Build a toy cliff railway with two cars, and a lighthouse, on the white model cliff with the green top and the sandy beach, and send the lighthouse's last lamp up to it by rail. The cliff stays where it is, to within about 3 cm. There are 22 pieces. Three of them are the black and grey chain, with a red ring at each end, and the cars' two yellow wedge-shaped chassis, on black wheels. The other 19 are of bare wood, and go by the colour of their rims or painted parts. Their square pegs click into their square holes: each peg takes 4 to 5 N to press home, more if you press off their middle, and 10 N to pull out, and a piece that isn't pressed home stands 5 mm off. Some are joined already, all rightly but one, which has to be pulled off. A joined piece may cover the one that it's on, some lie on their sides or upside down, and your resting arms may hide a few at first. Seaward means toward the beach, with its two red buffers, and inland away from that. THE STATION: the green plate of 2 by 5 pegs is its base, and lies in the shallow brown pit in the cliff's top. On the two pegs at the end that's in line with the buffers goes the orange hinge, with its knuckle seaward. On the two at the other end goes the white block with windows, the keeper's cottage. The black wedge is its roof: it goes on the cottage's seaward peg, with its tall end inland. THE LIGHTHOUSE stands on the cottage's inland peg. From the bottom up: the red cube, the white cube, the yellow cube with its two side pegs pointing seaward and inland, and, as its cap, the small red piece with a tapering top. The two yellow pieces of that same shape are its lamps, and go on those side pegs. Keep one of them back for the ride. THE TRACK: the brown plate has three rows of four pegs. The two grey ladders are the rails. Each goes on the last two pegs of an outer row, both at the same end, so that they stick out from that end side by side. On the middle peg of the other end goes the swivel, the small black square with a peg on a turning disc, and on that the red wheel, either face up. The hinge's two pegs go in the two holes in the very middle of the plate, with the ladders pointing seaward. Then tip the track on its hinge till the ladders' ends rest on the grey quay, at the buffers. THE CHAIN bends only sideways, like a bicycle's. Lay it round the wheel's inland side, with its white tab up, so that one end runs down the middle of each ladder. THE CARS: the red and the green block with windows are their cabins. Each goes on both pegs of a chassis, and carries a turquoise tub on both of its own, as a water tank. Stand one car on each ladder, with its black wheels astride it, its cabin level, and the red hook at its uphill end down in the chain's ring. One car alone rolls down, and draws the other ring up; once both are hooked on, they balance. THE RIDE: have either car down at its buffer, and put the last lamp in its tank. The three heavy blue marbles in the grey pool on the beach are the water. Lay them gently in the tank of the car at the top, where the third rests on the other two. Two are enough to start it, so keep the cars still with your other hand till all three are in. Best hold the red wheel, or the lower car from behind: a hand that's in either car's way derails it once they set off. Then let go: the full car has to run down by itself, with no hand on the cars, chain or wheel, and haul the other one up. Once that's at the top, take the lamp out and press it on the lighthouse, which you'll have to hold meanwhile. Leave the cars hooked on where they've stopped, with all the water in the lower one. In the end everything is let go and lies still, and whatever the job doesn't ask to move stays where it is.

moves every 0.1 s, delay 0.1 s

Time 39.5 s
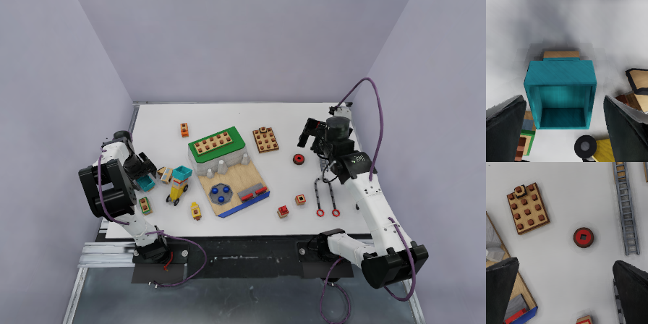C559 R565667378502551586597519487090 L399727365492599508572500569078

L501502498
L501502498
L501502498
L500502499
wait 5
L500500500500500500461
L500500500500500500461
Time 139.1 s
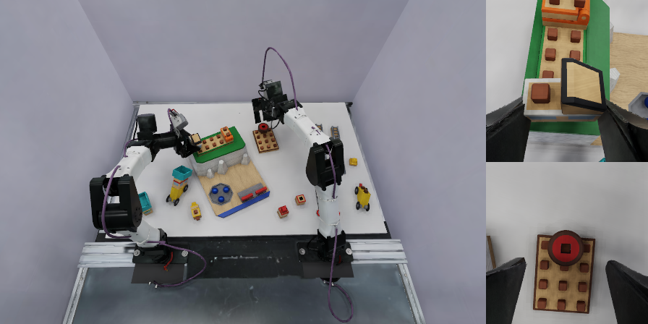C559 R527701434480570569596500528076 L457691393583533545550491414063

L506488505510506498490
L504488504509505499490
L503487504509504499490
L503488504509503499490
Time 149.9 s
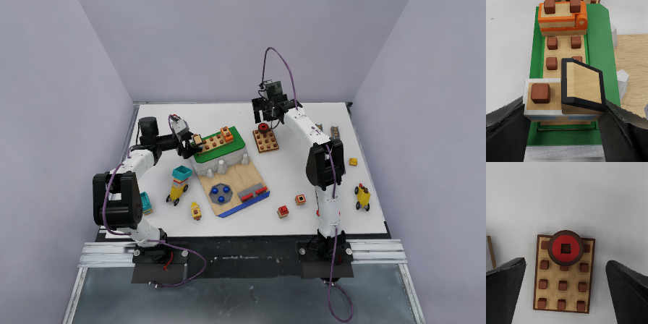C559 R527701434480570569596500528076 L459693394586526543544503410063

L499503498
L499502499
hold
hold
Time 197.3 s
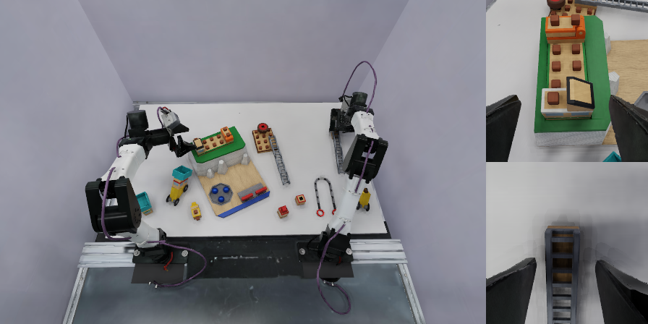C559 R616726435502583555600500496056 L454683392587525542543502410088

R499510497
R499506498
R500503499
R500503499
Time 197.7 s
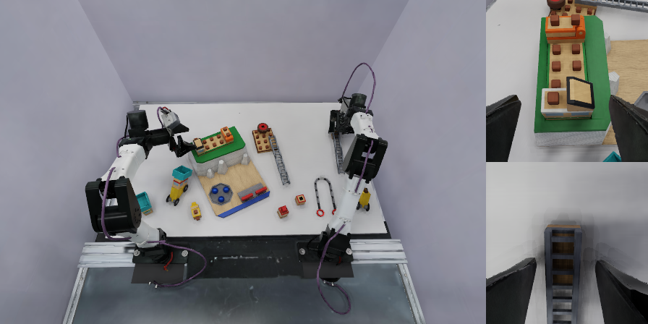C559 R616728434502584554600500496056 L454683392587525542543502410088

R500503498
R500503498
R500503498
R500502499
R500502499
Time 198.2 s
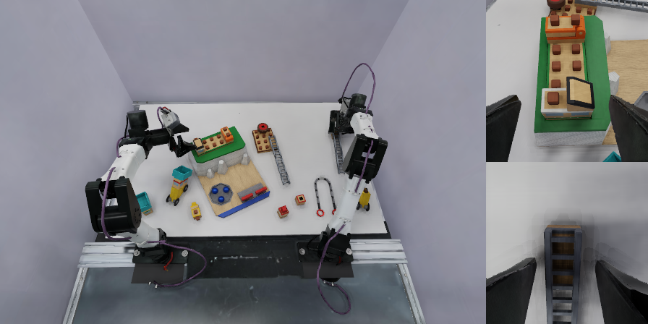C559 R616728434502584554600500496056 L454683392587525542543502410088

R500502499
R500502499
R500502499
R500502499501501500462
R500502499500501500462
R500501499500501500472
R501497499500501499488
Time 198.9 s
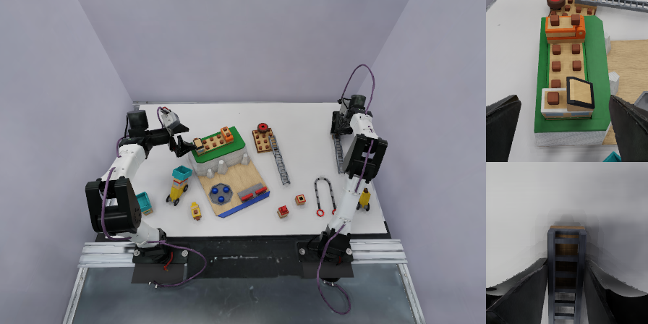C559 R616729434502584554600501496031 L454683392587525542543502410088

R501497499500501499488
R500497499500501499488
R501494499
R501492499
R501483499
R501475499
R500462499
R501450501
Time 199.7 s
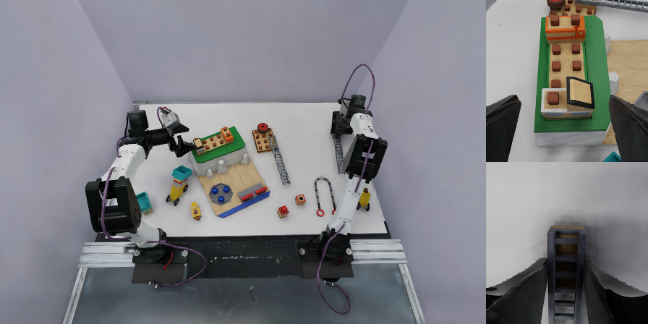C559 R616728434502585553600501496031 L454683392587525542543502410088

R495444499502500499490
R487446495501499499490
R474456486498498499490
R462454483499497499490
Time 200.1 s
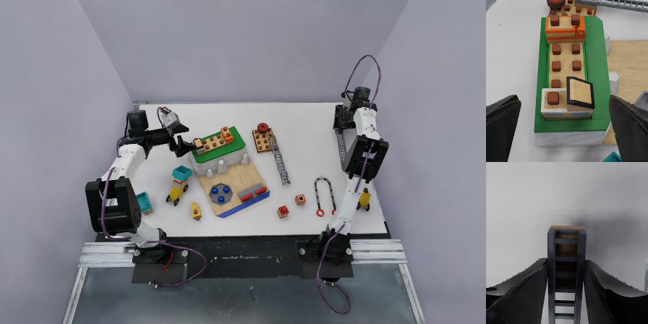C559 R616720434501585553600501496031 L454683392587525542543502410088

R462450487502497498490
R458450486503497498490
R459458484502498499490
R459469481500499499490
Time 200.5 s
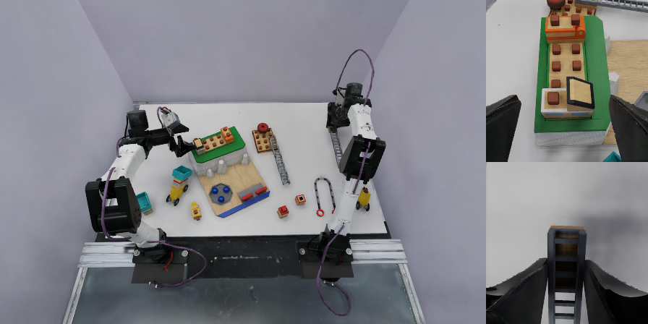C559 R604712431498585552600501502031 L454683392587525542543502410088

R455477480499499499490
R453479480500499499490
R454477482
R455475485503500498490
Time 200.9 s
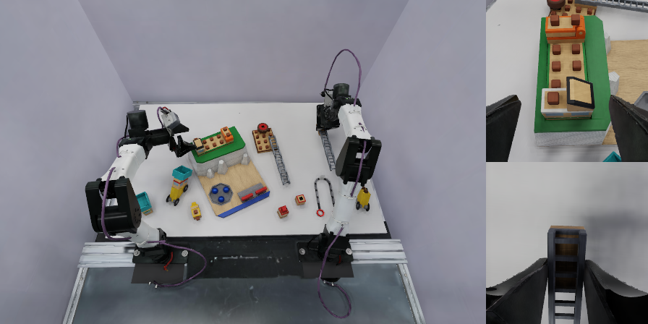C559 R592712427495587549600502506031 L454683392587525542543502410088

R456473489505500498490
R457474490505500498490
R456477489504501499490
R457478488504501499490
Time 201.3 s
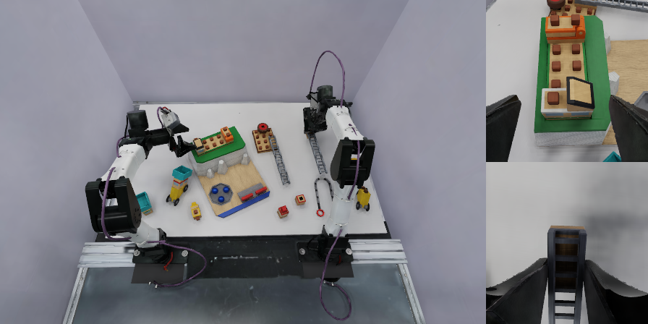C559 R576711422493589546599502511031 L454683392587525542543502410088

R457478488504501499490
R457480488504501499490
R456480489505501499490
R458481490505502499490
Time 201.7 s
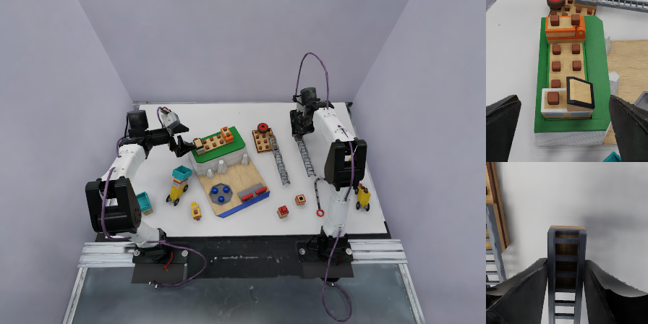C559 R562712418492589544599502515031 L454683392587525542543502410088

R458484490505502499490
R458485492505502499490
R459487493504502499490
R458490494504502499490
